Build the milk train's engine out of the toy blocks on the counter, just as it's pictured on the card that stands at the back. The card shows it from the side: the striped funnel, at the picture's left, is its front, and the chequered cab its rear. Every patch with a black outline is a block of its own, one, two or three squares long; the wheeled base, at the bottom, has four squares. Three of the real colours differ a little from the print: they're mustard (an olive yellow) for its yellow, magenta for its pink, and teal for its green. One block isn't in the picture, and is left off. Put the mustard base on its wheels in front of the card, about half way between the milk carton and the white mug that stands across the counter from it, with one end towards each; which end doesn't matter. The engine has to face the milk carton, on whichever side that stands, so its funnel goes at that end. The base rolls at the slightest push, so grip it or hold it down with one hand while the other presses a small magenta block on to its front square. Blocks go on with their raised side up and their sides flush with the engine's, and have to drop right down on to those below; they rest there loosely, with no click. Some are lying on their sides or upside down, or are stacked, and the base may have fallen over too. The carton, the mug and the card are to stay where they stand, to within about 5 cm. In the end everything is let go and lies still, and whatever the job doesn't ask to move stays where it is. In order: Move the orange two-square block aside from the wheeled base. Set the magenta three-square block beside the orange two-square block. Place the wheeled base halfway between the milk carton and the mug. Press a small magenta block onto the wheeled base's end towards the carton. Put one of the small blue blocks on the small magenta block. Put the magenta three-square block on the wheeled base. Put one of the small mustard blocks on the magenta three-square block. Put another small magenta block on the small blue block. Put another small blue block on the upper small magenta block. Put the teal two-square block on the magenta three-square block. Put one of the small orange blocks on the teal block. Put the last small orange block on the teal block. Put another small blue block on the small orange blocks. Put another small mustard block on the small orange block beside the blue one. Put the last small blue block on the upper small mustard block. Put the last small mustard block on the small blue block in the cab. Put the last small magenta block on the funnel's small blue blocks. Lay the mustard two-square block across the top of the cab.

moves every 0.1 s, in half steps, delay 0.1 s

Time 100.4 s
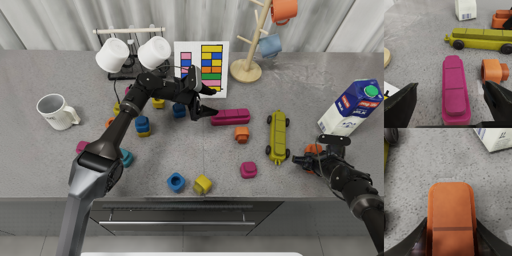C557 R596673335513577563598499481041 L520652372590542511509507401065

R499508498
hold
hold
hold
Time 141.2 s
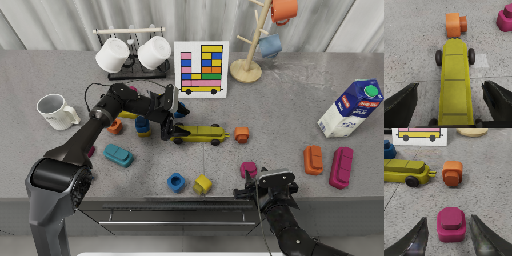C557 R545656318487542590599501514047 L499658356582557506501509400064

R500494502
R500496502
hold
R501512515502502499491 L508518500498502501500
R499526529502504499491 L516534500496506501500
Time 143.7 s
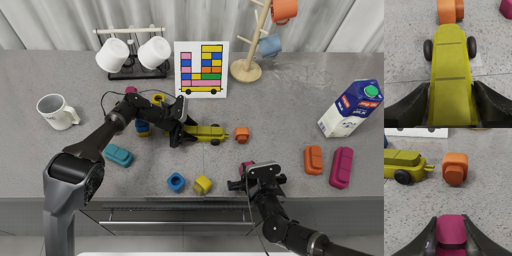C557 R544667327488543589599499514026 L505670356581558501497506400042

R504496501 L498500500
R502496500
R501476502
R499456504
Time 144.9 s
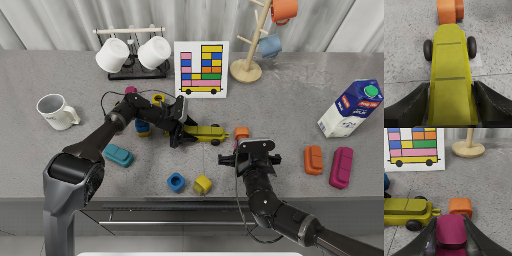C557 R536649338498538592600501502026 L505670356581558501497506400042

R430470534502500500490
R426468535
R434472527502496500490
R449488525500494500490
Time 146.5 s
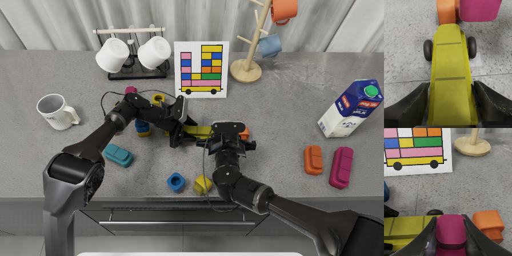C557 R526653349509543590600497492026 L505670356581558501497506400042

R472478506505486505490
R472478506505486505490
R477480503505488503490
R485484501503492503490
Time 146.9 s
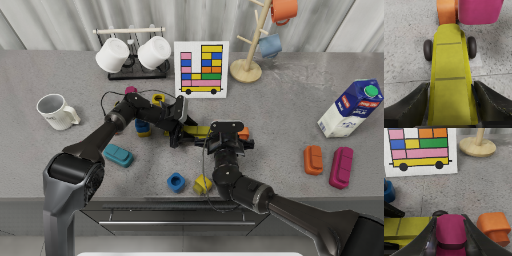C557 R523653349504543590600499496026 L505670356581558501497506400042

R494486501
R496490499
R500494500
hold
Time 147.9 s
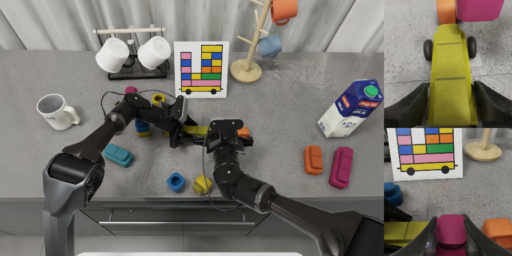C557 R523651351502541591600501498026 L505670356581558501497506400042

R497522528
R497520522
R498518518
R500516518
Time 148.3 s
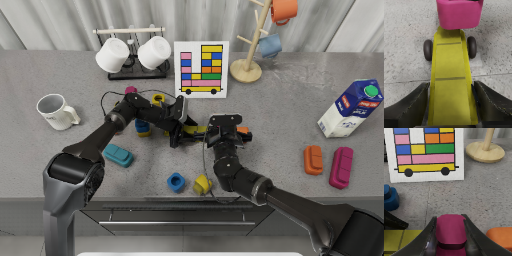C557 R523653355501542591600499499026 L505670356581558501497506400042

R500516518
R501514515
R500516508
R501518502501500502490
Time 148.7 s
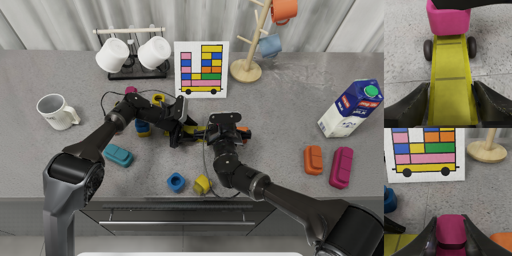C557 R523655358501542591600499499026 L505670356581558501497506400042

R500516500
R502516499
R504516499
R504516499
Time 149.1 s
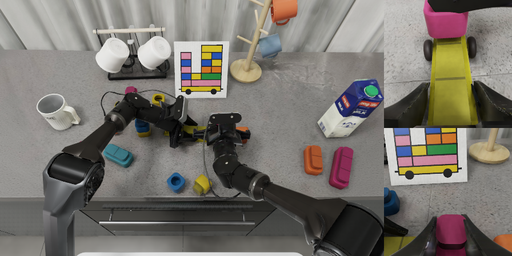C557 R522655358499540592600502500026 L505670356581558501497506400042

R507516498
R507514498
R504512499
R504506499
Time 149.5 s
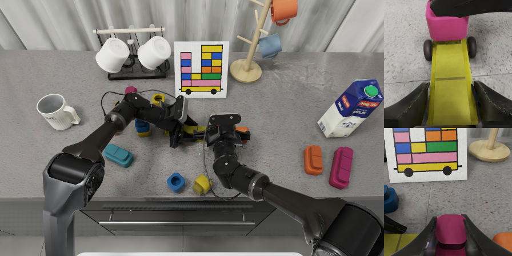C557 R522656358500541591600501500026 L505670356581558501497506400042

R504502499
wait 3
R502506500499500498490
R501514502
R501518502497500497490
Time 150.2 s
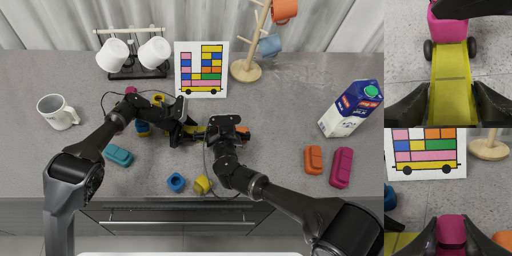C557 R523657358500542591600500500026 L505670356581558501497506400042

R500520502497500497490
R498518501
R498518500500500500490
R498514500
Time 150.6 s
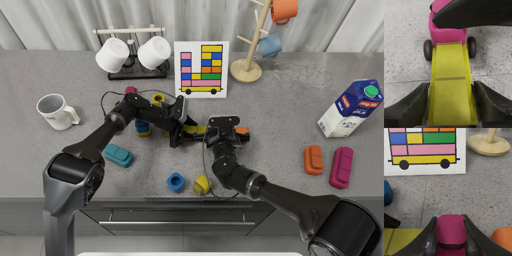C557 R523660358501543590600499499026 L505670356581558501497506400042

R498508500
R498506500
R498506500
R498506500
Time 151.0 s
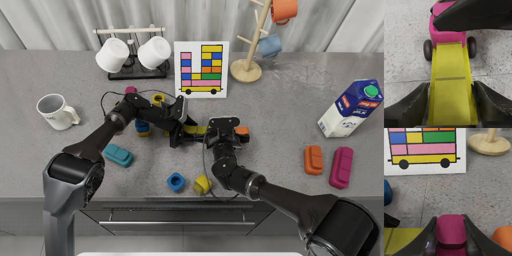C557 R523661358501542591600499499026 L505670356581558501497506400042

R498506500
R499506498
R500506498
R500506498
R500504500
R500504498
R500504498
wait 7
R500502500500500500520
R500502500500500500520
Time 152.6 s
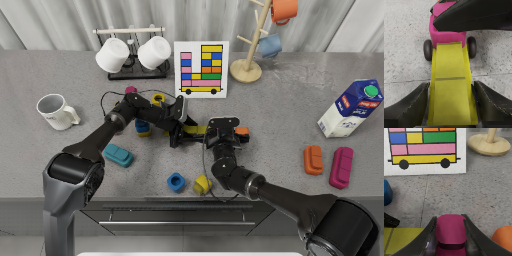C557 R523661358501542591600499500029 L505670356581558501497506400042

R500492500500500500515
R498482500
R497466487 L502500500500500500523
R494450472 L502500500500500500523
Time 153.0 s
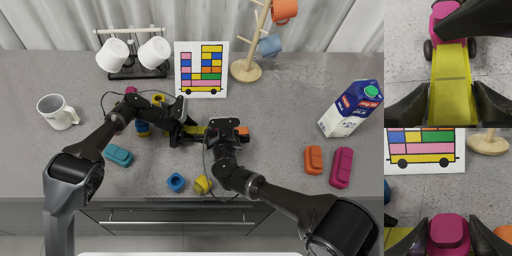C557 R524661358502543590600498499044 L505670356581558500497505400045

R514430485506500508500 L500494502500500500519
R534412504514500512500 L500486502
R537420515514502512500 L500486502
R547430528516500512500 L496470501500498498500
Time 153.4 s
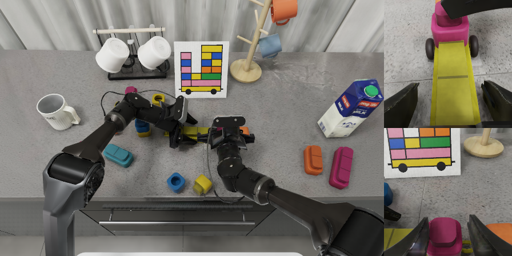C557 R527654356502542591600502498044 L505670356581559500496505400063

R553436536516498512500 L489456502502496499500
R559436543518498513500 L485444501
R565436538516498512519 L462438503502490500500
R569436529516498512519 L443436507501486504500
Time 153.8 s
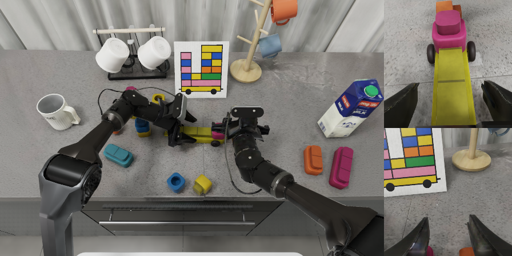C557 R538649362500538593600506497054 L503664355581559502497507400063

R572438524514498510509 L433438506501482504500
R573442514512500509500 L423448502500478508500
R573446505510500509500 L420458499498476508500
R576450502509500506500 L418464500498476510500
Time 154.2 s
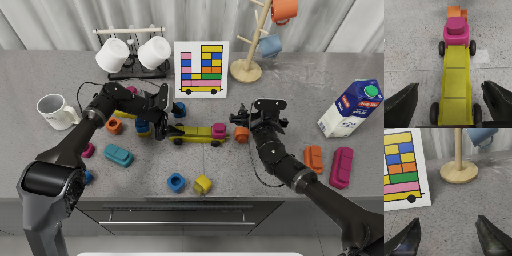C557 R550644364499535594599510498063 L491655356578562511507509401063

R553456501507500506500 L439476504498482508500
R553460492507502506500 L438480499496480507484
R561462486505504505500 L429482495496476507484
R575464481505506505500 L417482492496474509492
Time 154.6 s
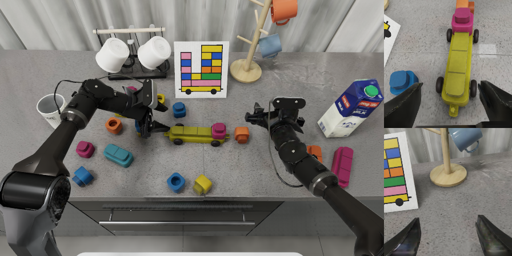C557 R560642363498536593599511498063 L480650354574565518516509402049

R557464487505506505500 L436486499498478508500
R556470483503506503500 L435494495496478509500
R561474478501508502500 L428498491494476509500
R573476472501510502500 L417500486493472511500
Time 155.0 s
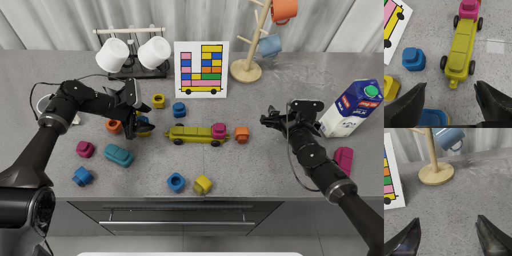C557 R569642359500538592599512496063 L469647352568569525525509404048

R556474481503508503500 L432502494496478507500
R555478478501510502500 L434508490496478509500
R560484475499512504500 L428514482493476511500
R569488471497514505500 L417516478491472510500
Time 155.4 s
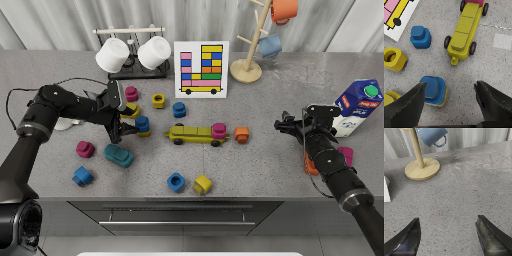C557 R579643354503542591599511492063 L458646347562573530535510407048

R552484480499512506500 L433516488494476509500
R552486482497512505500 L436518484492476508500
R557490479494516507500 L431524477489474510500
R566494473494518507500 L421526468489472512500
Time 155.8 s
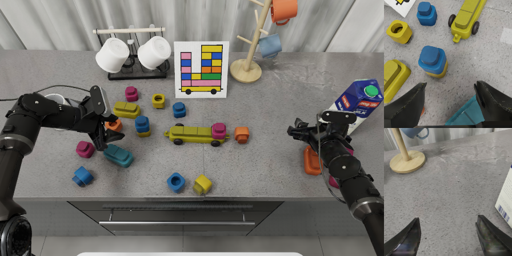C557 R588645349507548588599510487063 L448646342554576535544509411048

R552488482499516506500 L435526480492478508500
R553488486499516506500 L438526477492478508500
R559490486498520508500 L435530470489474510500
R570494482495522505500 L426532459487470511500
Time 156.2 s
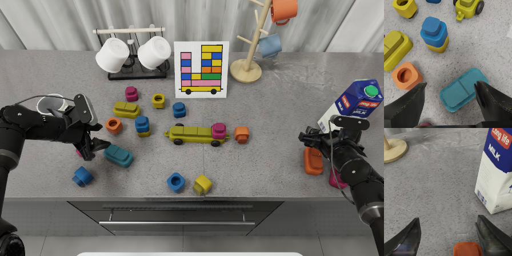C557 R596649344512555583598509480063 L438647335547580538553509416048

R554484490501518504500 L439528473489476510500
R553484492501516504500 L440530469489474510500
R558484491499518504500 L437532462487472509500
R565488487497520503500 L429534452487468511500
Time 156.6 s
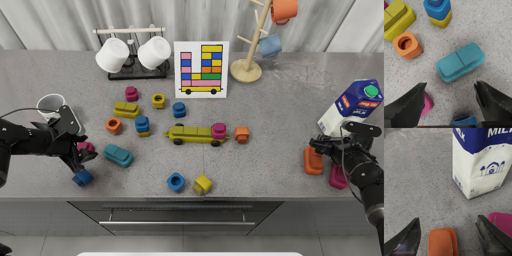C557 R604652339517562577596508472063 L430649327538583541562510423048

R550486496501518504500 L442530467488474507500
R548492497501516504500 L446534466488474507500
R545494501501516504500 L447536462488474507500
R545496501501516504500 L447538462488474507500
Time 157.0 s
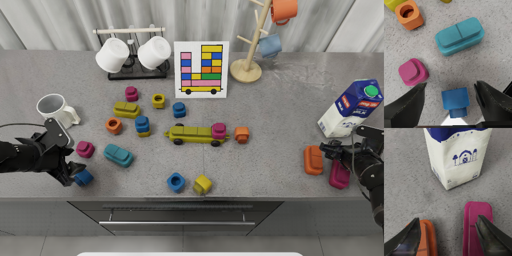C557 R611655335522567571594506465063 L424650318529586542571510430048

R542494504503514503500 L450534469488476507500
R533488508505512503500 L459530482488480505500
R528488513508510502500 L465536490487484503500
R523488514508510502500 L471540493486488499500
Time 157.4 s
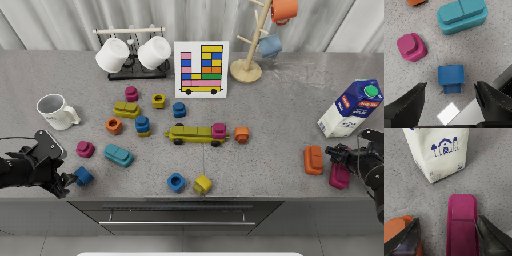C557 R615658332525570567592505461063 L420652312523588542576511436048

R523490516508510502500 L472542495484490498500
R523490516508510502500 L474540498486492499500
R523490516510508502500 L476540498486494499500
R523490516510508502500 L476540498486494499500
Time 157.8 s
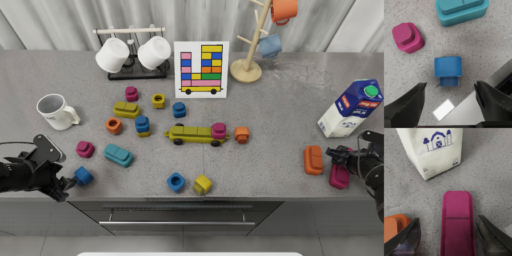C557 R616660332526572565591503460063 L419655310523589540578508438048

R521490515510508500500 L476540498486494499500
R519488517510510500500 L476540498486494499500
R516486518510508500500 L477536501488496499500
R514484518512508503500 L478530505488496499500
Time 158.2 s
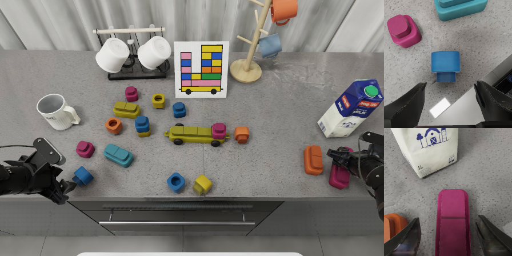C557 R618661331527573563591503459063 L419656309524589539579506439048

R512482519512506501500 L478528507490496500500
R512480519512506501500 L480528507490496500500
R512480519512506501500 L478528507490496500500
R510482517510506502500 L482524508492498500500
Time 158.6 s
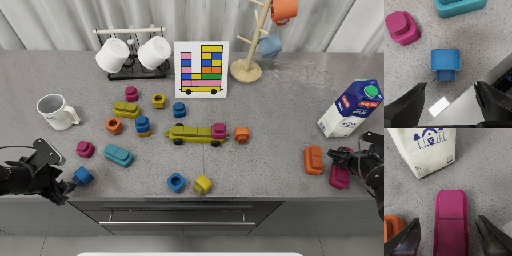C557 R618661332527572564591503458063 L418658309524590537579504439048

R509482513508504502500 L486516507
R506486508506502499500 L490506506
R503492503 L495502503
hold
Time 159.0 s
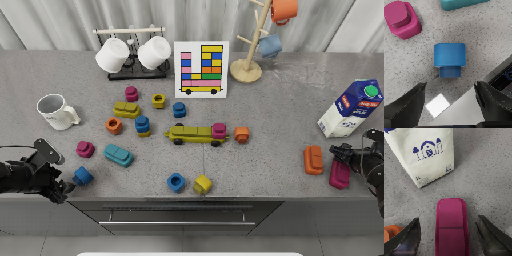C557 R619659334528569566590506456063 L416660310524591535580503439048

hold
hold
L495514511501498502490
L491532520501498502490
